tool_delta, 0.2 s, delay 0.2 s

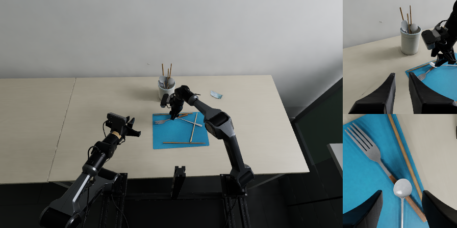R 43 984 585, -13 99 4, 32 0 95, 53. L -175 801 436, 31 42 86, 94 0 -34, 18. Camera 1046, 2 86 51, 100 -2 0

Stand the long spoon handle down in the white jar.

R499501511500500500494 L500500500500500500501
